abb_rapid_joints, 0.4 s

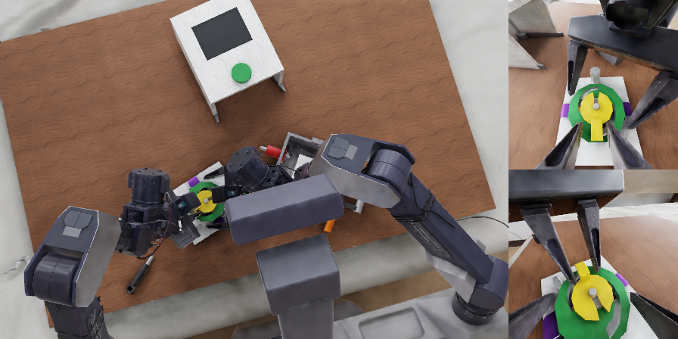R joints 50 130 -64 -31 6 -36, 285 87 68, 16 70 -70, 97 -22 0, 93. L joints -28 106 -38 -21 -10 48, 279 123 83, 14 -47 -87, -96 -28 -1, 28. Camera 136 39 1342, 15 -4 -99, -28 -96 0
T_ROB_R: MoveAbsJ [49.6,130.4,-64.4,-31.0,6.4,-36.2], vmax, fine, tool0;
T_ROB_R: g_MoveTo 93.3;
T_ROB_L: MoveAbsJ [-28.4,105.7,-38.1,-21.2,-9.6,48.4], vmax, fine, tool0;
T_ROB_L: g_MoveTo 28.2;

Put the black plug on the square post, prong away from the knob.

T_ROB_R: MoveAbsJ [49.7,126.6,-60.9,-31.1,6.5,-36.1], vmax, fine, tool0;
T_ROB_R: g_MoveTo 94.5;
T_ROB_L: MoveAbsJ [-27.9,100.6,-38.0,-16.1,-9.9,48.7], vmax, fine, tool0;
T_ROB_L: g_MoveTo 29.2;
